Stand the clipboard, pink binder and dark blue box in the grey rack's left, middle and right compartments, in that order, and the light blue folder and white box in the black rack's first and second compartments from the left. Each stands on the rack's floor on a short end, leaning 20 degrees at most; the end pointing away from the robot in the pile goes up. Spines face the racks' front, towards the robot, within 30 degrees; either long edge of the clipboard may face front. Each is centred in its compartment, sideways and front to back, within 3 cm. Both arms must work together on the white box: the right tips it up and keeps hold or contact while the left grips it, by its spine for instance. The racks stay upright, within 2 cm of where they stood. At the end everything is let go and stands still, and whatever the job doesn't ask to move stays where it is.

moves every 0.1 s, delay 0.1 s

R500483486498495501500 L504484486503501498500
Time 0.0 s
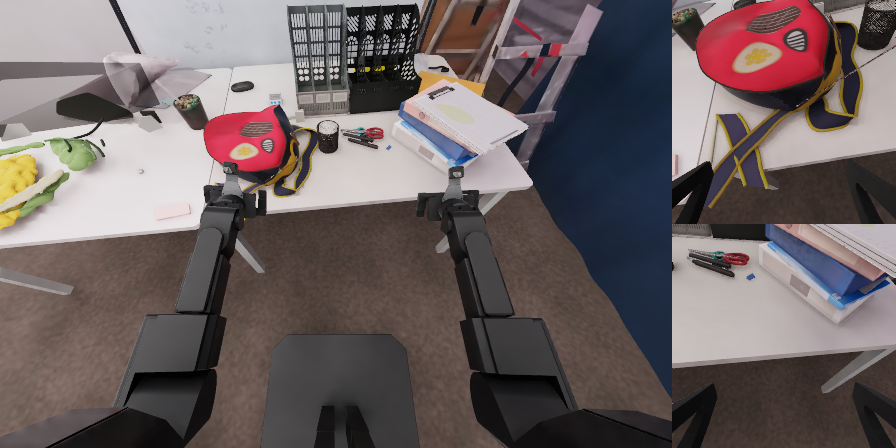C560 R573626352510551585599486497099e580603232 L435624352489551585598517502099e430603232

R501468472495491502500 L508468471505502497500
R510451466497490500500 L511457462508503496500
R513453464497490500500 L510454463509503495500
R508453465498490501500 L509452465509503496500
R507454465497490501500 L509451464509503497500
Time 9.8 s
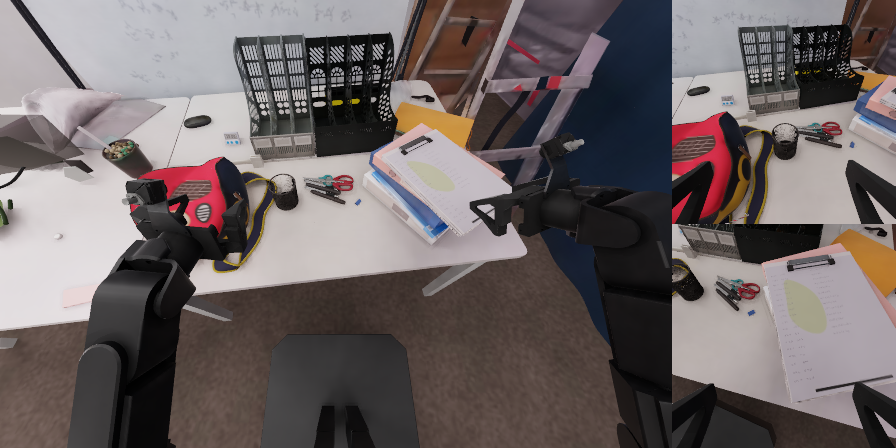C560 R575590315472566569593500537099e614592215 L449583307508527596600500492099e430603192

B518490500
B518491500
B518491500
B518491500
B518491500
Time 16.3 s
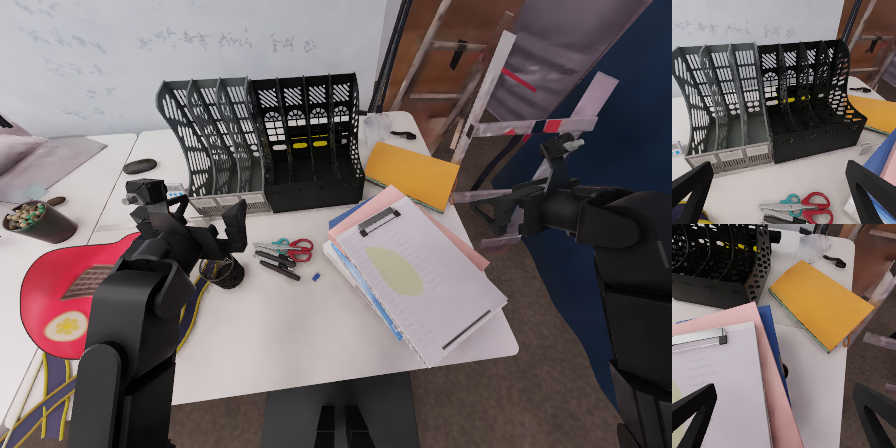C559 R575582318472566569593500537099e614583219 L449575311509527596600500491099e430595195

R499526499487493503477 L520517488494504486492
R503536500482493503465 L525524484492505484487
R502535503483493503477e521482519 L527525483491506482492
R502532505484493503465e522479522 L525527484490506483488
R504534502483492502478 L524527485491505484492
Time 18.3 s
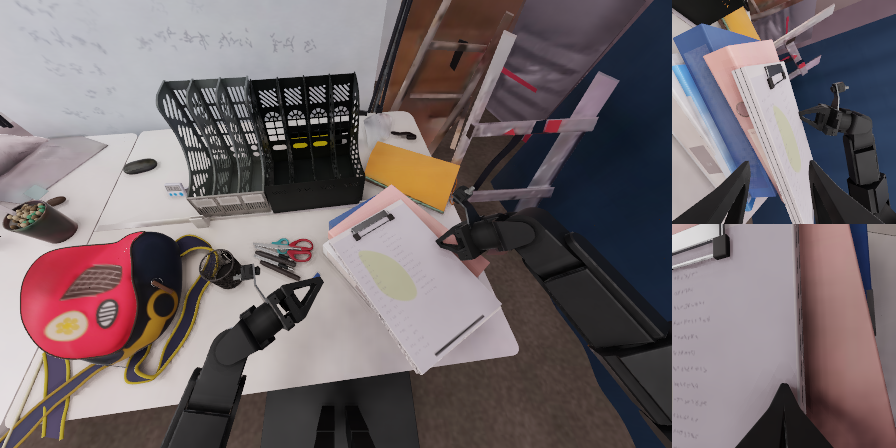C559 R558618309452585522581533549000e621577230 L494610284577514562526404488043e438590181

R486501489 L523525487490506484500
R504501500 L523522489491506484500
R516502507 L523522490491506484500
R525496513 L515515494494503491500
R529493516 L508510498497501498500
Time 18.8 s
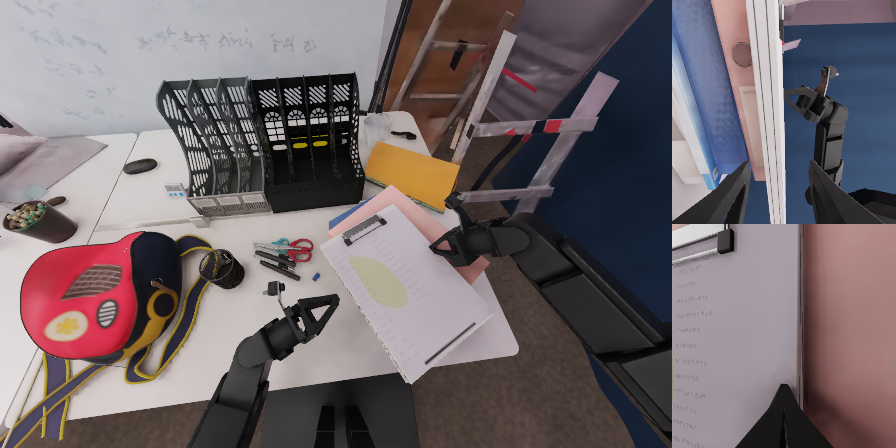C559 R558619307449584518578536551000e622576231 L503619278584501554500400501043e439592183

R523486519 L503502501
R517486516 L502501501
R513489510e510487508 L503501501
R512489510e510486508 L503501501
R511491509 L502500501
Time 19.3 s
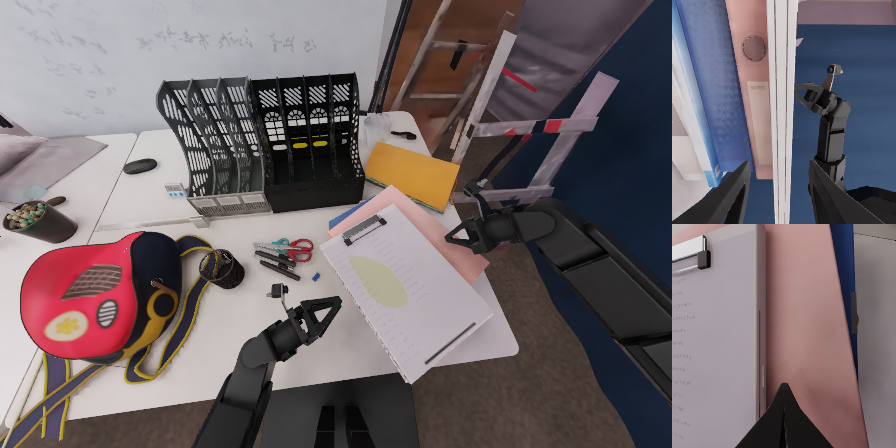C559 R567613313450584520579534551000e626571233 L503620278584501554500400501043e439592183

R505494506
R504495504
R506494506
R507493507
R506493507e507489506
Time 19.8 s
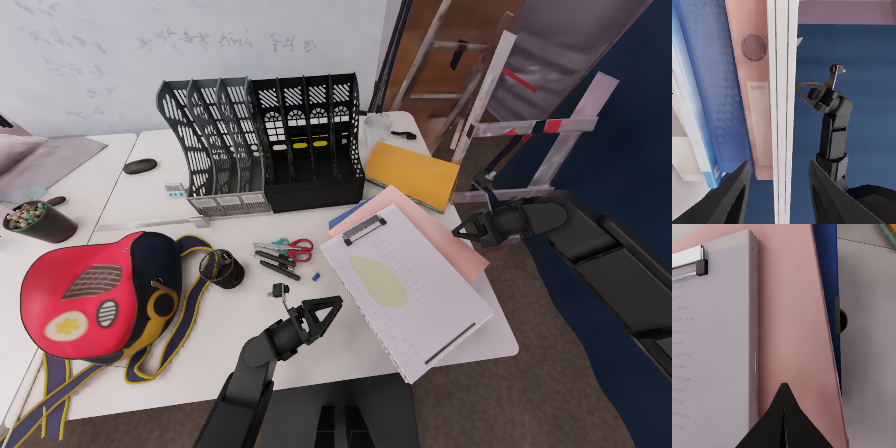C559 R568611314450584520579535551000e628568235 L503620278584501554500400501043e440593184

R504495505e506490505
R504498503
hold
hold
hold
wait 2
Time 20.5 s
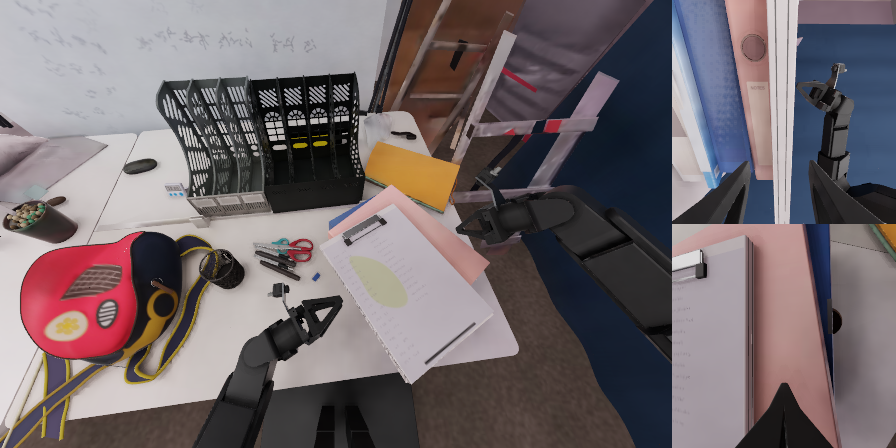C559 R570610315451585520579534551000e630566236 L503620278584501554500400501043e440593184

hold
hold
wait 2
L509500505
L518499511
L523498514
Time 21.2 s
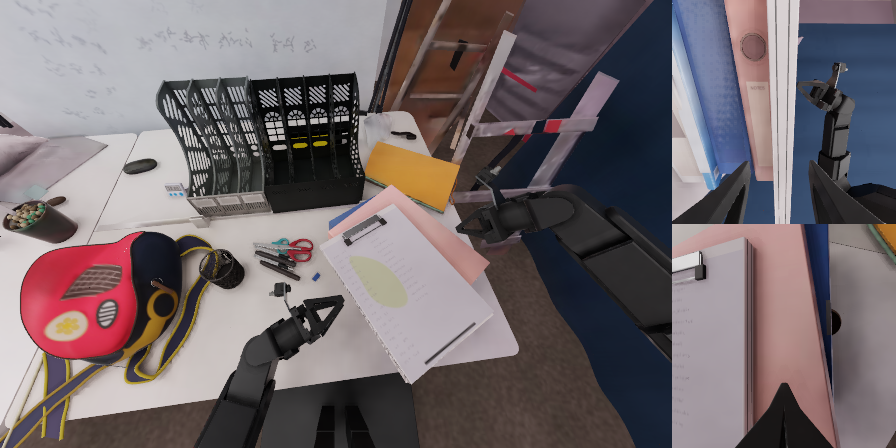C559 R570610315451585520579534551000e630565236 L506620280585501553500400501043e441594185

L522498514501501500500
L512501507e500505511
L510500507e498504511
L511502506
L510502507
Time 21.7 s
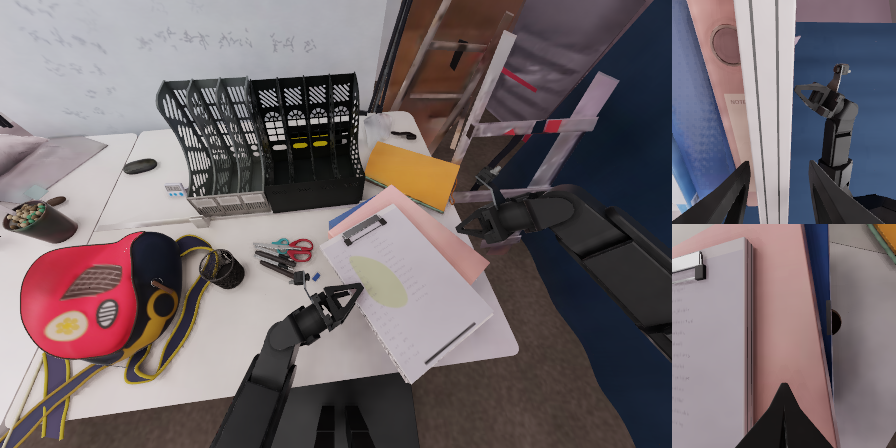C559 R570610315451585520579534551000e630565236 L515619285585500553499400501043e446597191

L506502505
L507501503
L506502503e494502508
L507501504e492503510
L506500503
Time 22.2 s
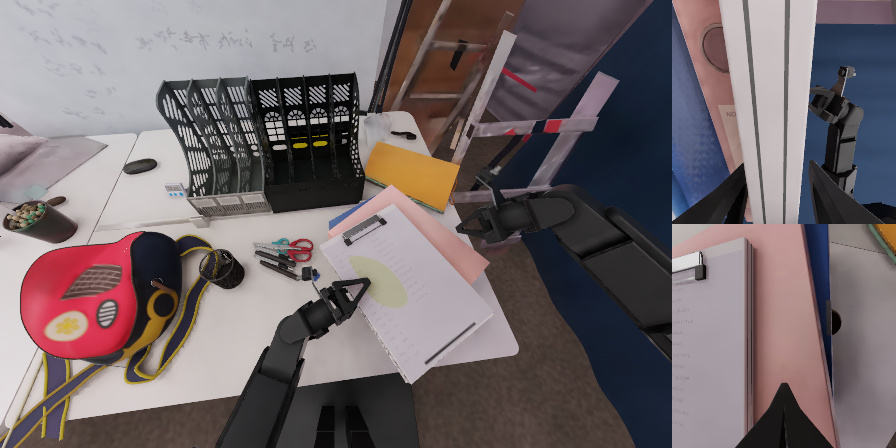C559 R570610315451585520579534551000e630565236 L520618288585499553498400500043e447598194

L501504503
L501504502
L502503502
L500502501500500501460e492501505
L498503500500500501460e491500504
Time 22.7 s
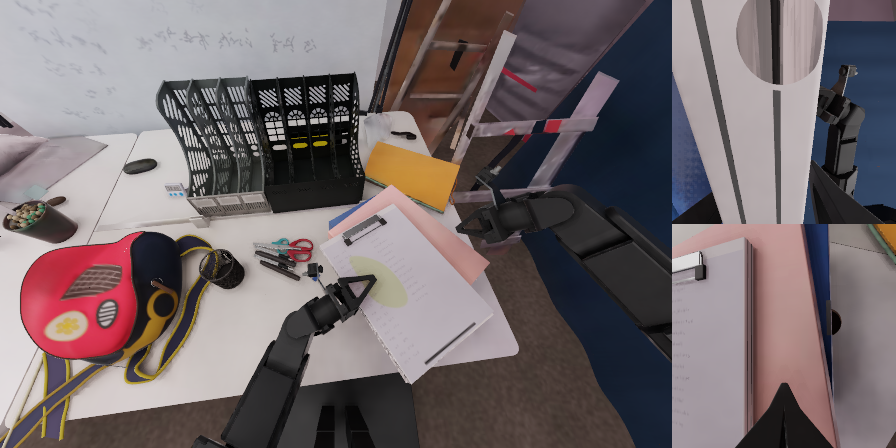C559 R570610315451585520579534551000e630565236 L522618289584499554499400501028e447599197

L498502498500501501472
L495502499500500501482
L496501499500500501482
L496501499500500501482
L497500499
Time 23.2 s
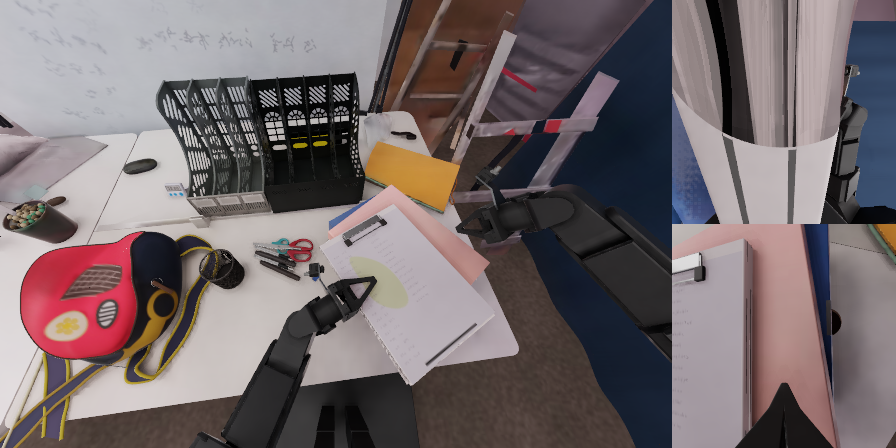C559 R570610315451585520579534551000e630565236 L522619289585500553500400501018e446599197

hold
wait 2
L497483499
L495467498
L488455497503498501490
L482448498506497502490
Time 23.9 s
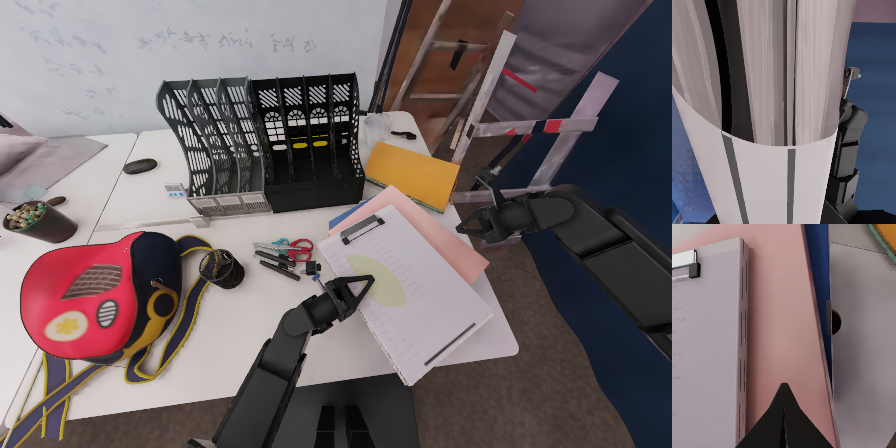C559 R570610315451585520579534551000e630565236 L519614288585506553503400506018e443598195

L468445503511494507490
L455449505513492512490
L448452505513491513490
L449453503513492513490
L451452503512492514490
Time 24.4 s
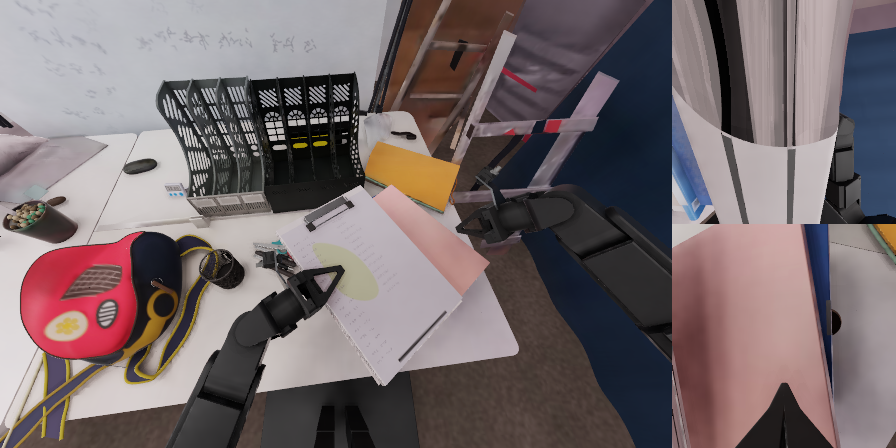C559 R570610315451585520579534551000e630565236 L498598289576516563524403496018e433592186

L451452502512491514490
L452451501513491514490
L452454501513492515490
L458460502512493513490
L465467502510494512490
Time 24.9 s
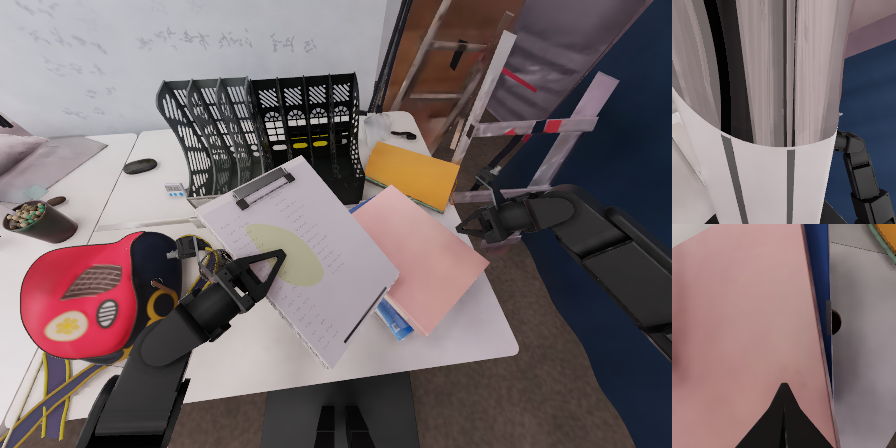C559 R570610315451585520579534551000e630565236 L473582291560523576549414488018e422586181

L470472502508494510490
L469474503509494511490
L467476504509494512490
L472480504508495511490
L471482506508494512490e497497498
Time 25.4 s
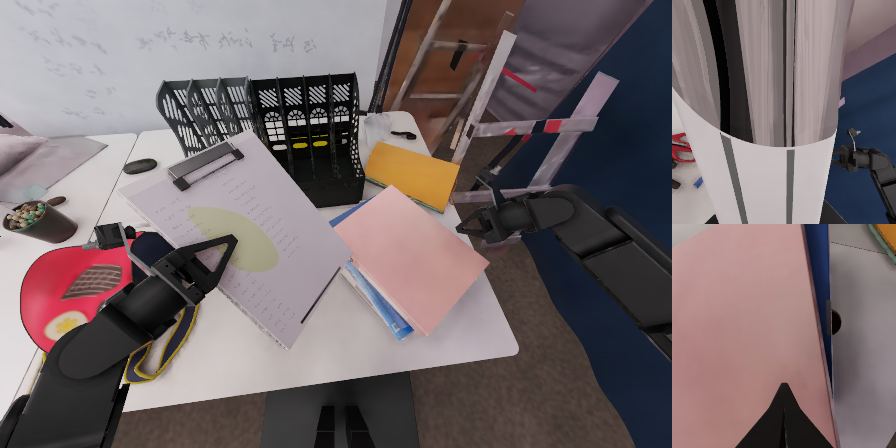C559 R570610315451585520579534551000e630565236 L457574293547526584565425487018e416581180

L469484508509493513490e499498498
L474486507508494510490
L474490508507495510490
L468493511507493513490
L471495509505493511490
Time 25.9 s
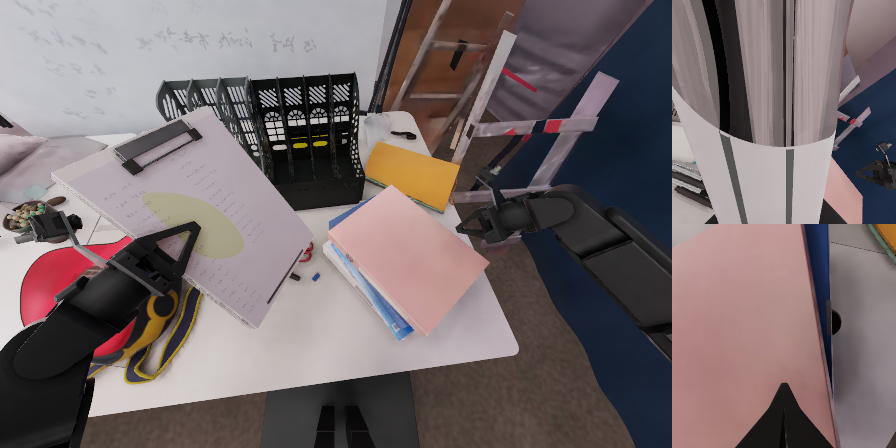C559 R570610315451585520579534551000e630565236 L442571297532524591580441488018e413579180

L473494510506494510490e501503503
L469491512508493513490e501504504
L470492512507493510490
L472493511507494510490
L468491512508493513490
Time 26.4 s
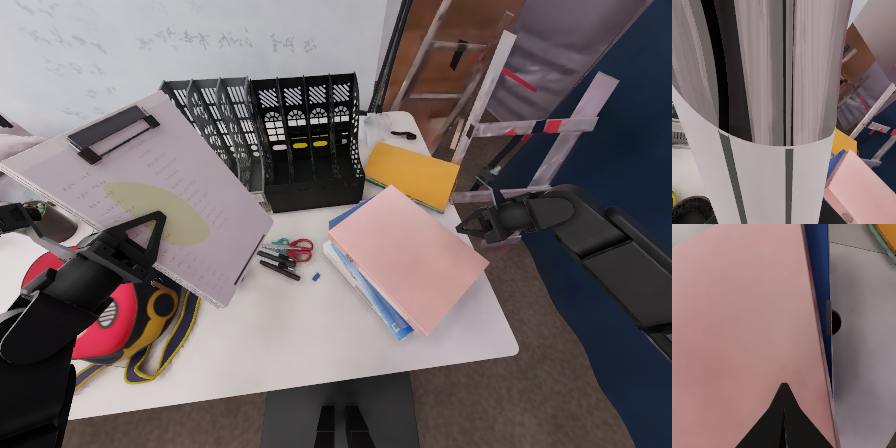C559 R570610315451585520579534551000e630565236 L430570301519521596590457491018e411579181

L471492511506493510490
L471492511507494511490
L468490513508493513490
L470492511506493510490e499505509
L471491514507494510490e499507512
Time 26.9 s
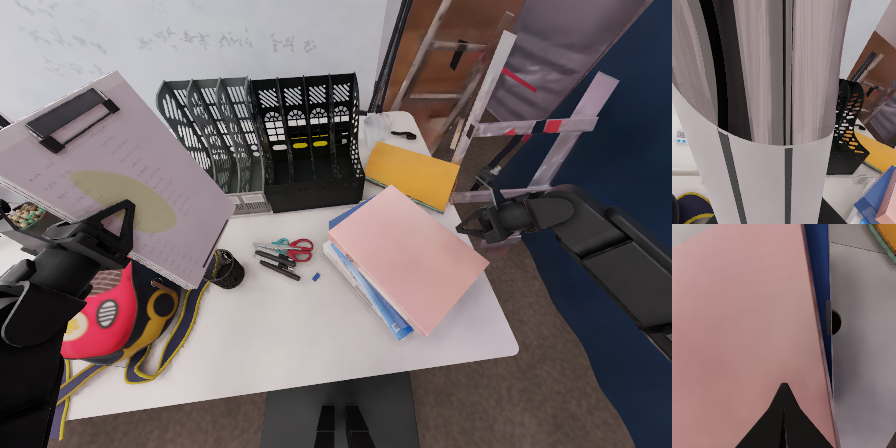C559 R570610315451585520579534551000e630565236 L415569306505515599597475499018e409579183

L469491516508493512490
L474493513506494508490
L479495519505495508490
L480494527506495510490
L487494523505497505490
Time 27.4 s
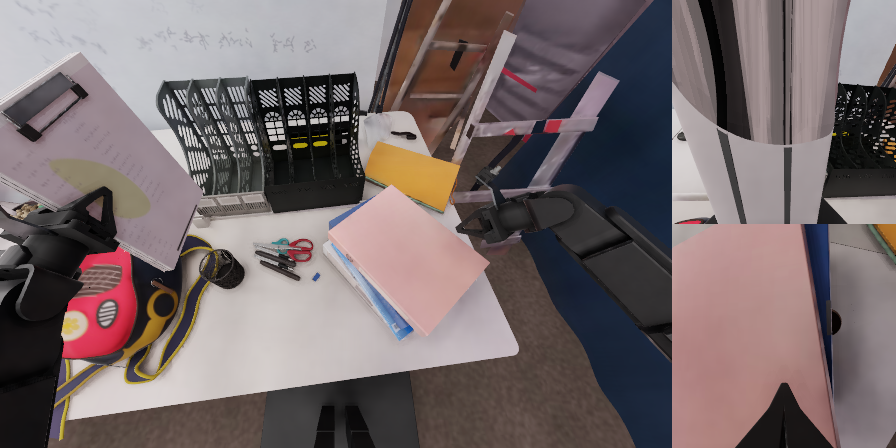C559 R570610315451585520579534551000e630565236 L404568315494507600599490507018e407581190

L492496524503498504490
L495499527502499505490
L495497532504499504490
L495495526504499504490
L497497521502499502490
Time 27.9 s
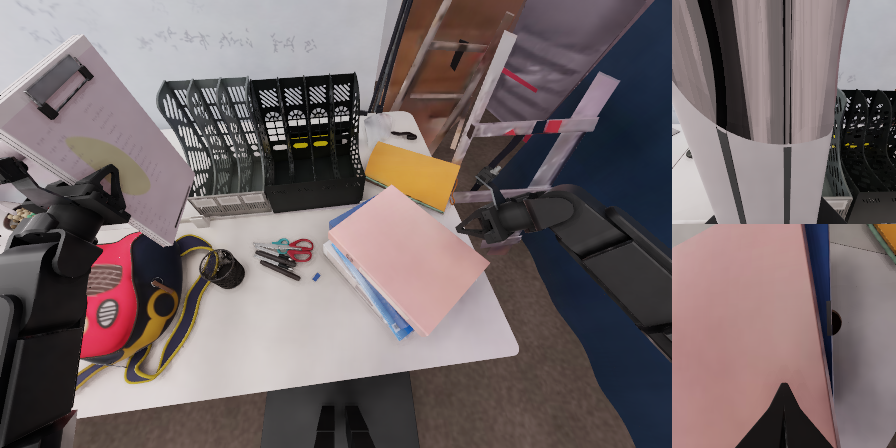C559 R570610315451585520579534551000e630565236 L401570327491503600599495510018e404585202

L498497517502499502490
L498494514503499502490
L498493512503500502490
L498494510502500502490
L498493510502499503490
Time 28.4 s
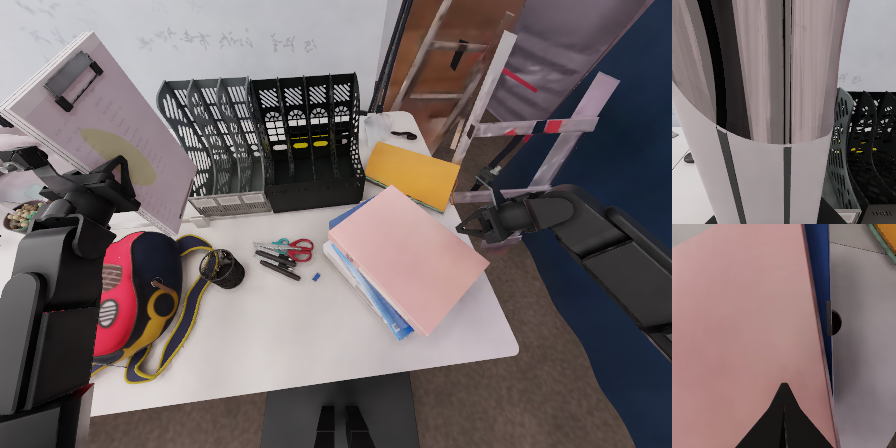C559 R570610315451585520579534551000e630565236 L400572332490503599599496511018e404587209

L499492510503500503490
L500492510503500502490
L499492508
L500491505
L500491503
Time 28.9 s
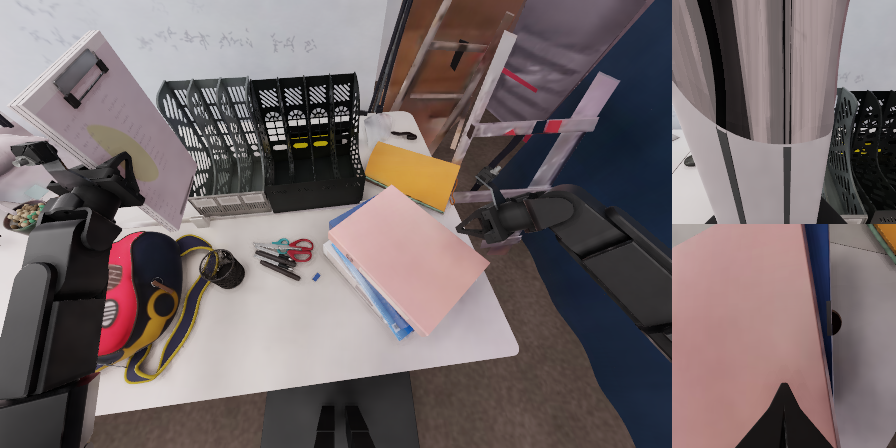C559 R570610315451585520579534551000e630565236 L400572335489503599599498511018e404587212

L499491502
L499491502
L499491502
L499492502
L499494501
L499496500
L499497500
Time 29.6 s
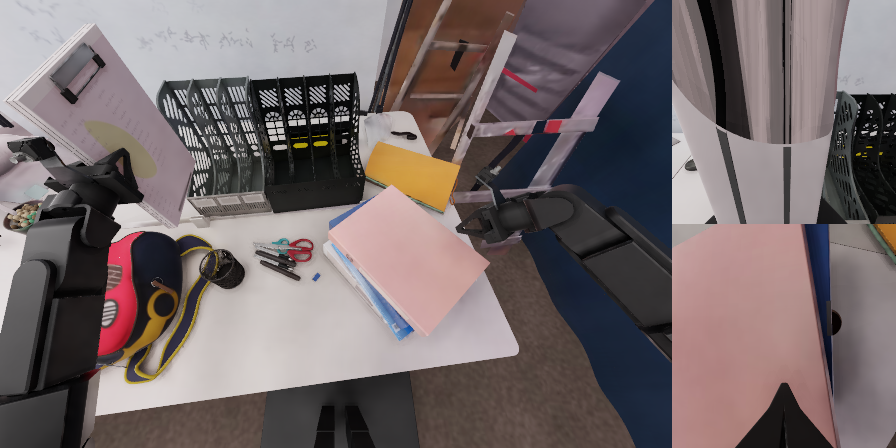C559 R570610315451585520579534551000e630565236 L399570336489501599599499511018e404587213

L499497500
L500498500
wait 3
R500503514500497500500 L499502511
R500507529500494500500 L498506523
R500508536500496500500 L498510527
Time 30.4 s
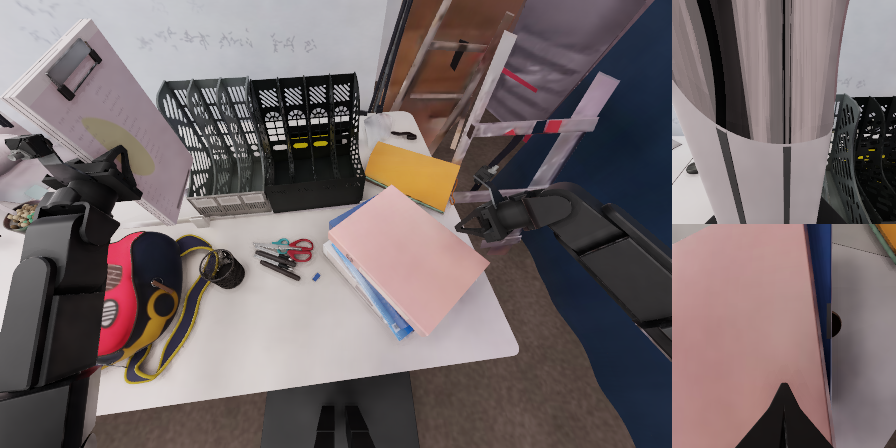C559 R570610320450584519576533556000e628566241 L398569340488499599599499512018e403588216

R500510534499496500500 L497516527497501499490
R500513532498494500500 L497519527496500499490
R501511534499496500500e490495536 L496516526
R502507520e497492522 L498514529
R503505503 L497518534
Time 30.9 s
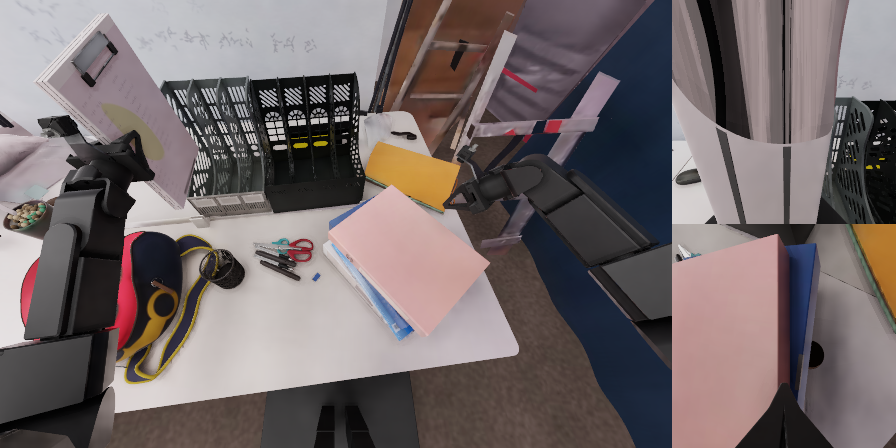C559 R568613336448584515571533562000e624567256 L397572352488500599599499512018e403588229

R502503497 L498517525497501499490
R503503497 L498517525497500499490
R503503497 L498519530
R502503497 L499515526
R501502498e505493502 L501516526497501498490
